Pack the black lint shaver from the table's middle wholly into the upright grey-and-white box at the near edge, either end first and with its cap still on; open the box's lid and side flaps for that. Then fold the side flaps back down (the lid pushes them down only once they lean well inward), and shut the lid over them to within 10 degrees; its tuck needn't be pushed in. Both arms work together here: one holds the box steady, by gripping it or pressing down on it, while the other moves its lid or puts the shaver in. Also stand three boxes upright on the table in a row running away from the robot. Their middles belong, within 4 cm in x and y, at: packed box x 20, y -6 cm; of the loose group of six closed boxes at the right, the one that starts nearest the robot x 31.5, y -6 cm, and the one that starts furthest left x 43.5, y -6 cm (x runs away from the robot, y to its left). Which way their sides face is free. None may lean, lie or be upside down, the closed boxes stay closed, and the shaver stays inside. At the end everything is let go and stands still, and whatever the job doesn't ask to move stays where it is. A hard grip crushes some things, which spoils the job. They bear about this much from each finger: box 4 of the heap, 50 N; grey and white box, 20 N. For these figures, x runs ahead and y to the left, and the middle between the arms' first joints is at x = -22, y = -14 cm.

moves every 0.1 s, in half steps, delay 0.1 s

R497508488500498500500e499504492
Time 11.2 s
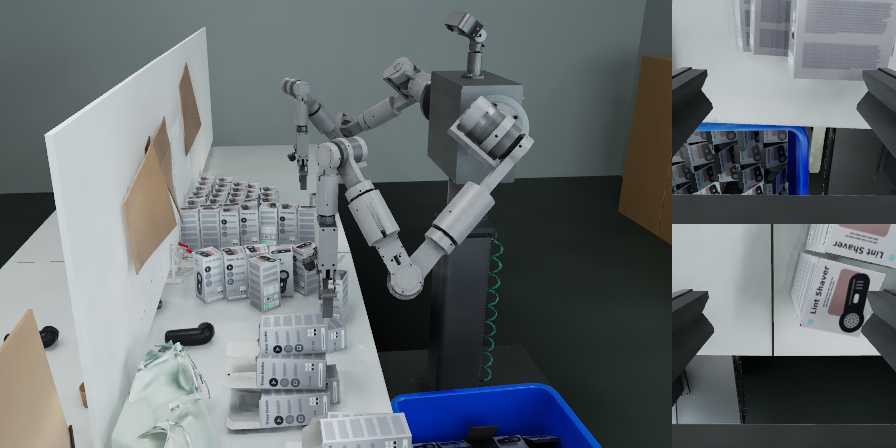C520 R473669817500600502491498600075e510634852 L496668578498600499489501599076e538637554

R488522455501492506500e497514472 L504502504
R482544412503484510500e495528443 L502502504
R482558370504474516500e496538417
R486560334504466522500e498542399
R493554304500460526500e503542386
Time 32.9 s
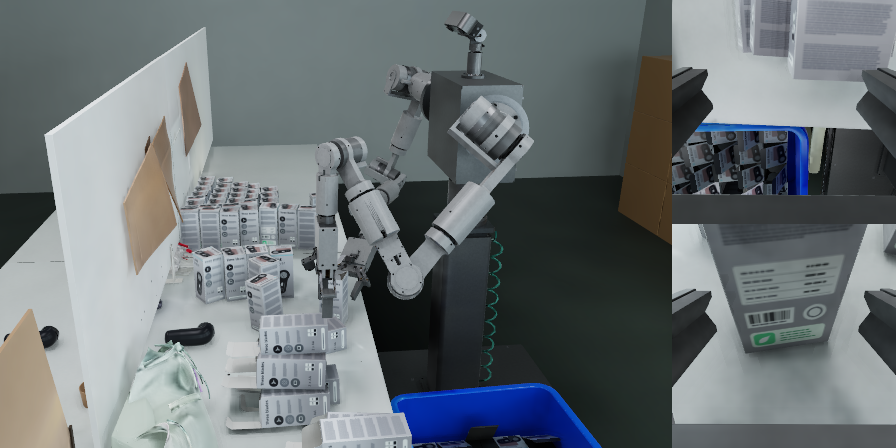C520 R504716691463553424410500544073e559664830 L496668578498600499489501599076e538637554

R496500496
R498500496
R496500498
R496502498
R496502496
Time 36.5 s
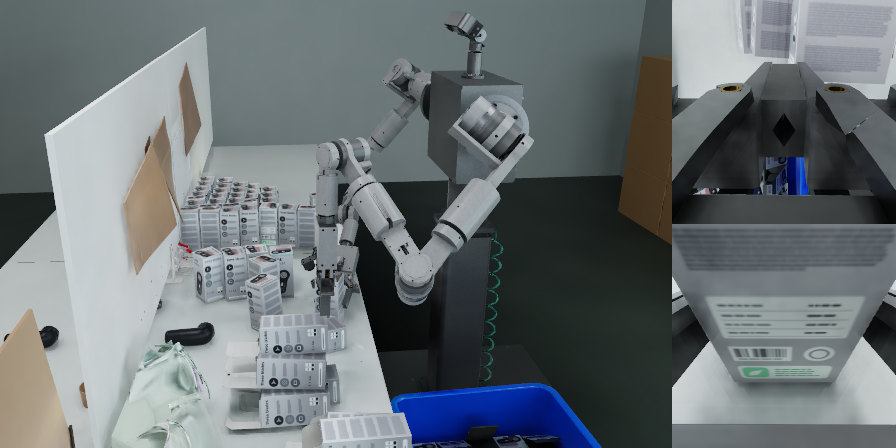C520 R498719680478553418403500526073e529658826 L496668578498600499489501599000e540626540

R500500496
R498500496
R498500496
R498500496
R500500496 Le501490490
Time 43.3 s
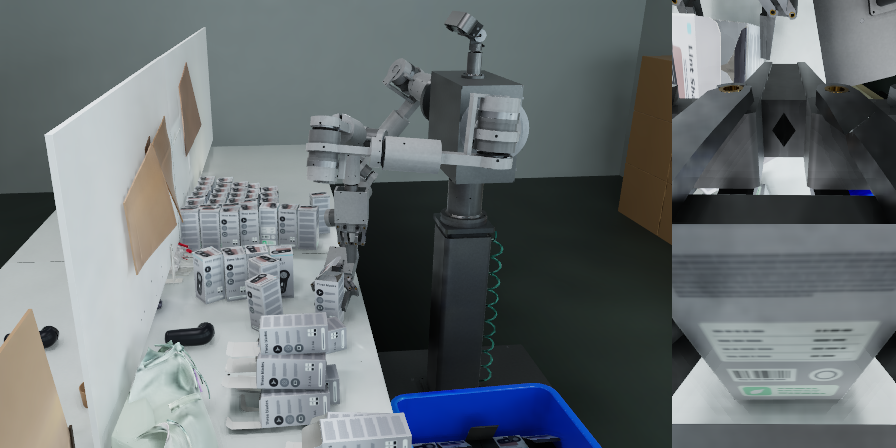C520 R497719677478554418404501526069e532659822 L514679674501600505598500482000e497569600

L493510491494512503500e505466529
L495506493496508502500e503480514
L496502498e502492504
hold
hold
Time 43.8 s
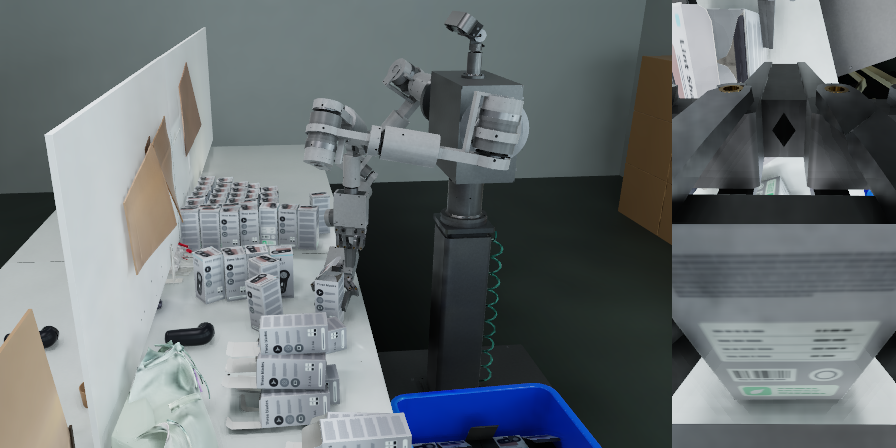C520 R497719677478554418404501526069e532659822 L513681673499600501597501475000e497562606

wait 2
L498512502
L494522503
L496516504
L496516504
L494520503
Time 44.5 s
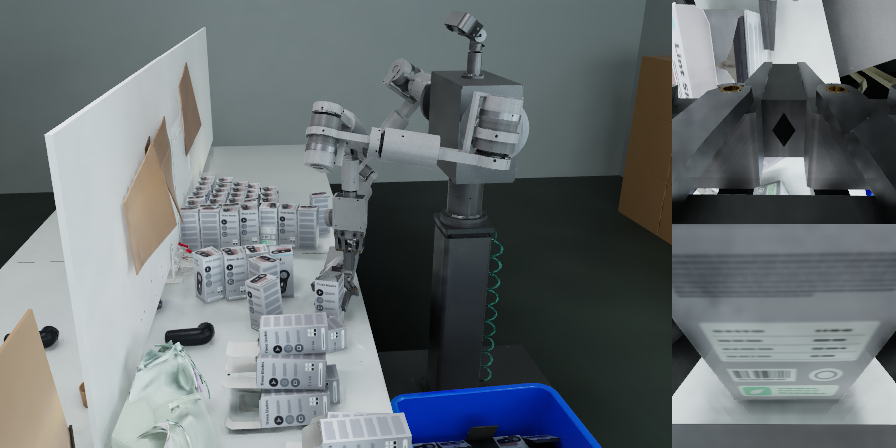C520 R497719677478554418404501526069e532659822 L512684673500600501597501475000e497564607

L494524503
L491524505500502500500e498530498
L489518505e498528496
L490514503
L484498504
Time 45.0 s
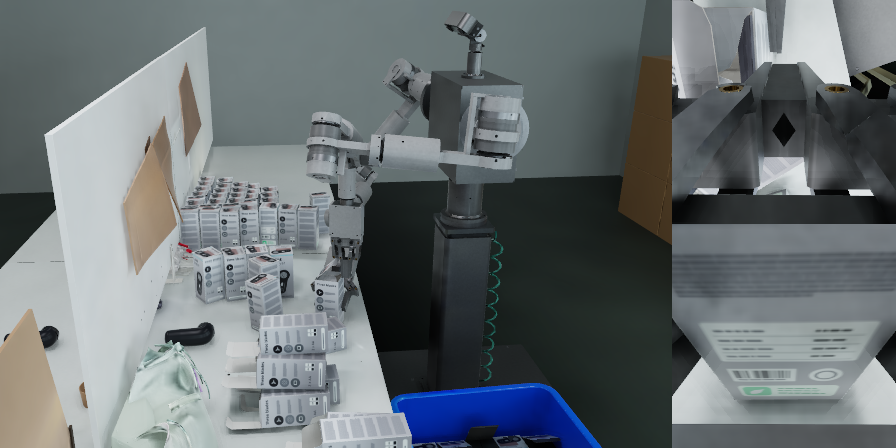C520 R497719677478554418404501526069e532659822 L510690674500600500597500474000e497569607

L482484504
L484482502
L484484502
L484482502
L482480504
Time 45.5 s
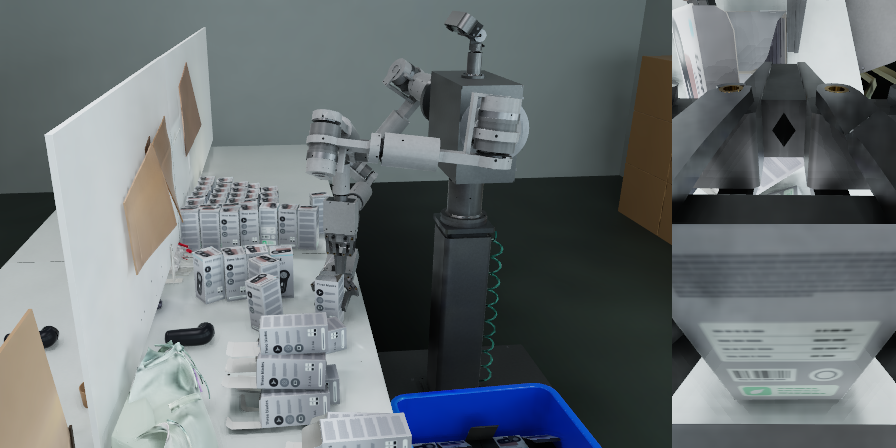C520 R497719677478554418404501526069e532659822 L506687675499600500596501473000e497568607

L481482506
L481486506
L481486506
L481488506
L481490508
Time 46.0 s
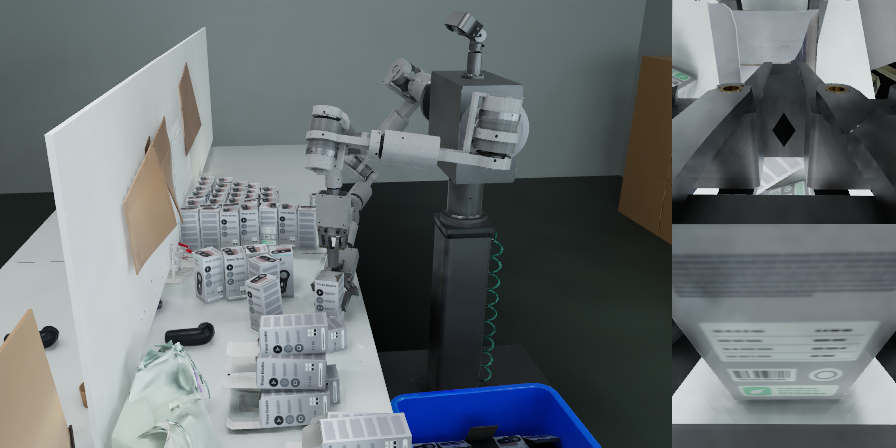C520 R497719677478554418404501526069e532659822 L500683676499600500596501473000e497566607

L479490508
L479492508
L487496505
L490498503
L485498505
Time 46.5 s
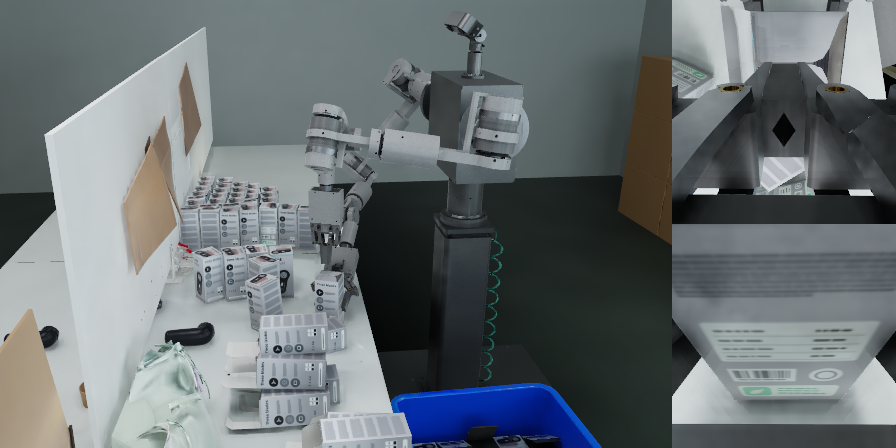C520 R497719677478554418404501526069e532659822 L496681678499600500596501474000e497565608

L487498505
L488500503
L488502503
L487504505
L494504503
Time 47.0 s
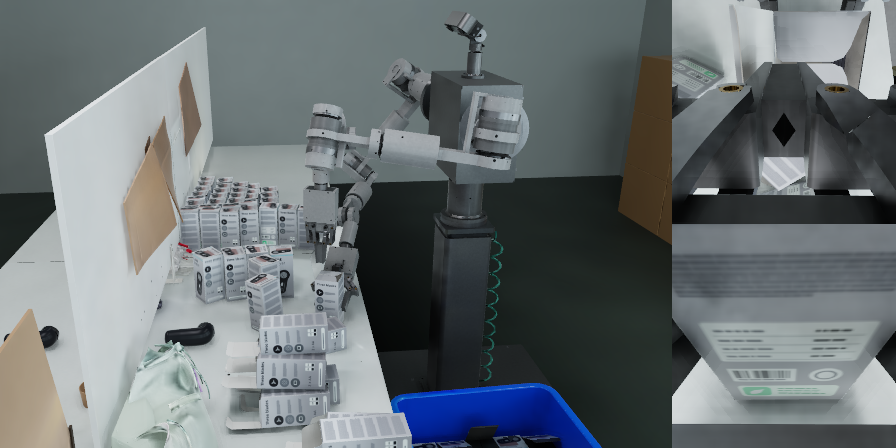C520 R497719677478554418404501526069e532659822 L492680679499600500596501474000e497565609

L494502501
L492502501
L492502501
L492502503
L494502503
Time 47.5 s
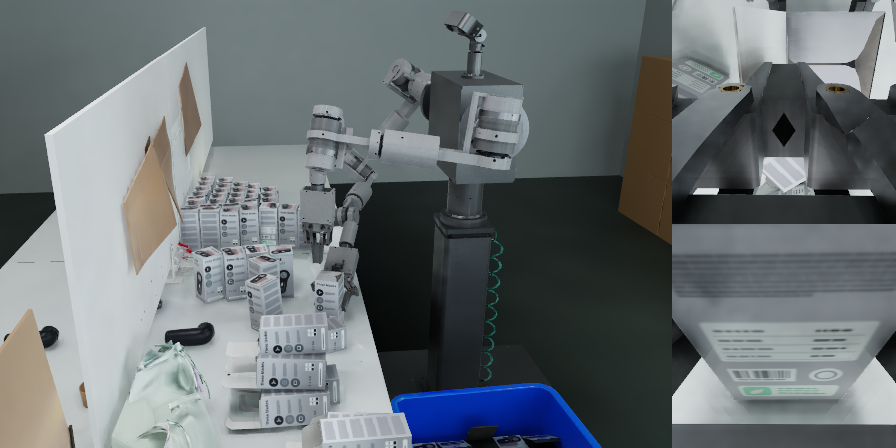C520 R497719677478554418404501526069e532659822 L490681680499600500596501474000e497566610

L494502501
hold
L498502500
L496502500
L496502500
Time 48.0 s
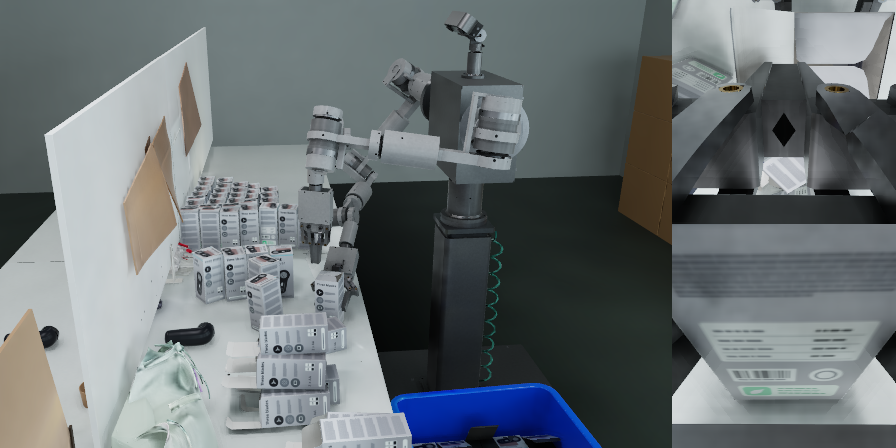C520 R497719677478554418404501526069e532659822 L488681680499600500596501474000e497566610

L496502502
L496502502
L496504500
L498504500
L498502500
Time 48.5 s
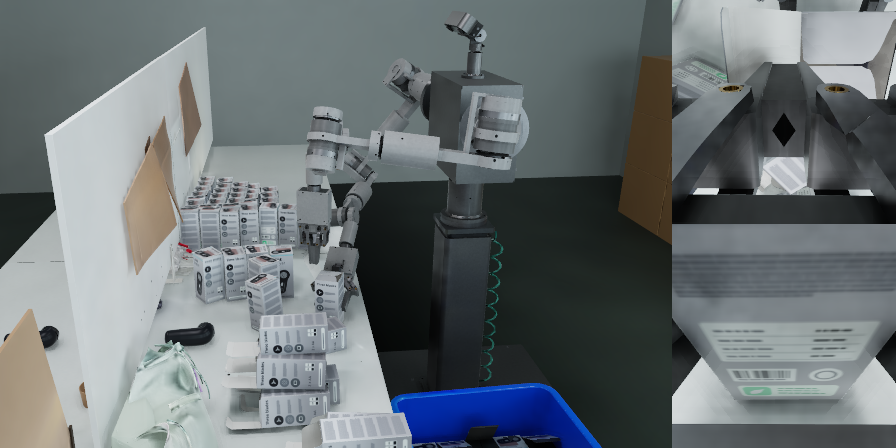C520 R497719677478554418404501526069e532659822 L487682680499600500596501474000e497567610

L496502502
L496504502
L496502500
hold
hold
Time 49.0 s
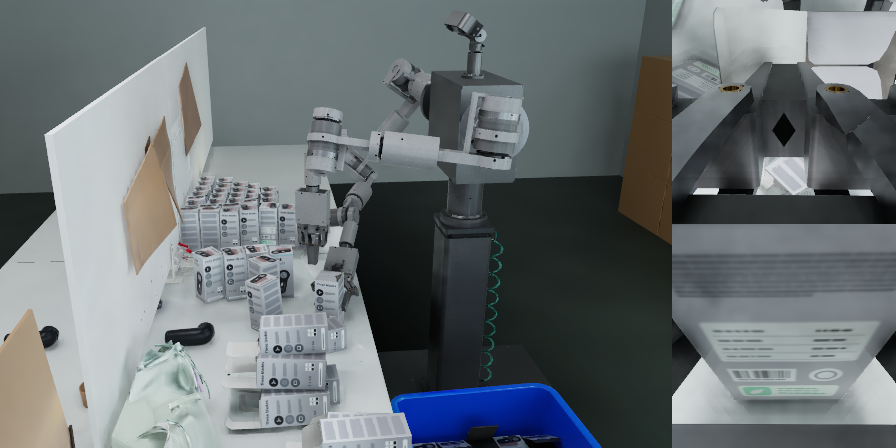C520 R497719677478554418404501526069e532659822 L486682680499600501596501474000e497567611

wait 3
L507502493498500502500
L513502487494500503500
L515502485494500503500
L515504487494500501500
L509504491
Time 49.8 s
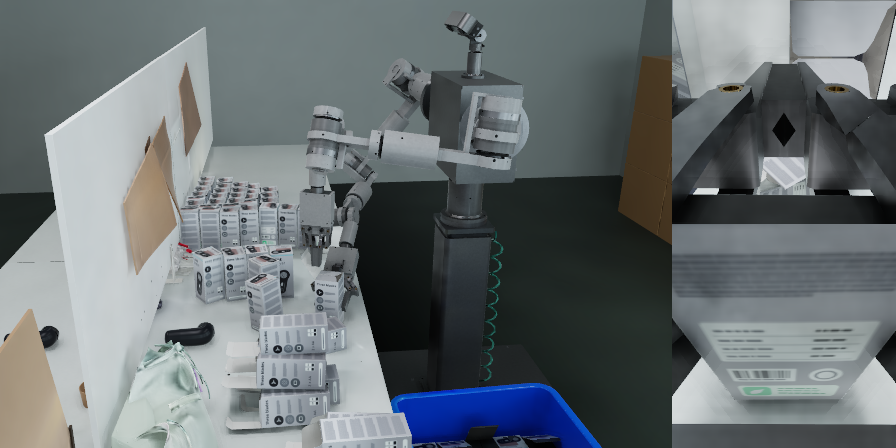C520 R497719677478554418404501526069e532659822 L489683678498600497596501474000e498567612

L509502493496500500500
L513504491
L511504491498500502500
L511504491496500502500
L511504493
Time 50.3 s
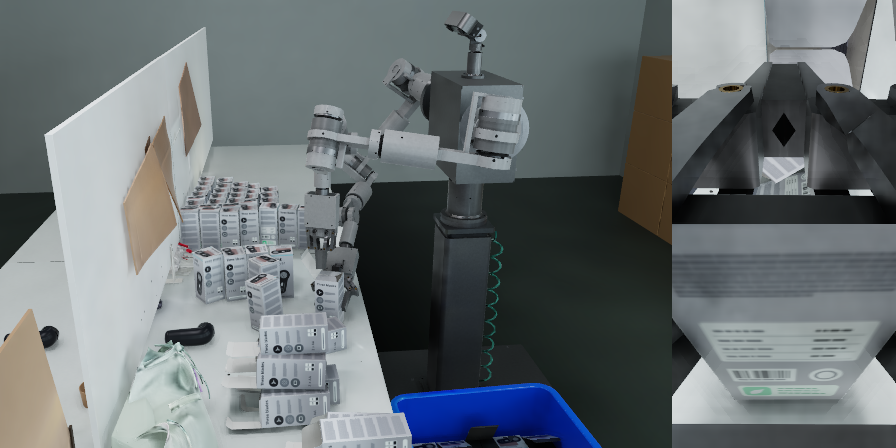C520 R497719677478554418404501526069e532659822 L492684676498600494596501474000e498567613

L509504493496500502500
L505502494
L506504499
L506506499
L506508499
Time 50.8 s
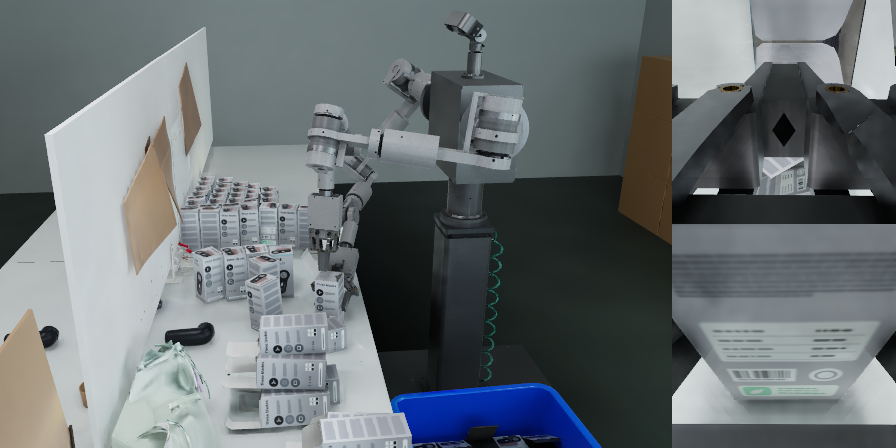C520 R497719677478554418404501526069e532659822 L494685674497600491596501473000e498566614

L504508498
L504506498
L504504500
L502504500
L502504500
